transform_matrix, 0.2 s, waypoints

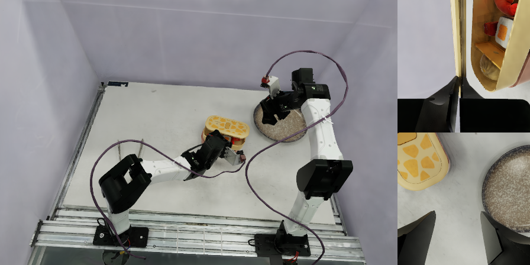R 435 -239 233, 40 46 -80, 75 -66 0, 61. L 388 -45 158, 81 -46 -36, -36 8 -93, 5. Camera -123 32 950, 54 0 -84, 5 -100 3
right matrix: 0.526 0.751 0.398 0.435 0.596 -0.660 0.457 -0.239 0.606 -0.003 -0.795 0.233; gripper: 0.061
left matrix: -0.452 -0.362 0.815 0.388 -0.886 0.082 -0.455 -0.045 0.098 -0.928 -0.358 0.158; gripper: 0.005

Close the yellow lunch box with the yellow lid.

left matrix: -0.442 -0.372 0.816 0.385 -0.893 0.095 -0.441 -0.039 0.086 -0.924 -0.374 0.139; gripper: 0.000
